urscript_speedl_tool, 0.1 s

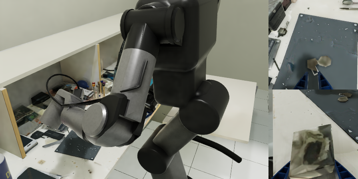R 17 689 943, -59 47 -66, -74 0 67, 56. L -221 602 802, 5 68 73, 100 -2 -4, 13. Camera 702, 1 48 88, 100 -2 0

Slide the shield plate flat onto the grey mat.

speedl(in_tool([0.005, -0.003, 0.002, 0.00, 0.00, 0.00]), a=5) # right
rq_move(67) # right
speedl(in_tool([-0.031, 0.039, 0.041, 0.07, -0.17, -0.10]), a=5) # left
rq_move(203) # left
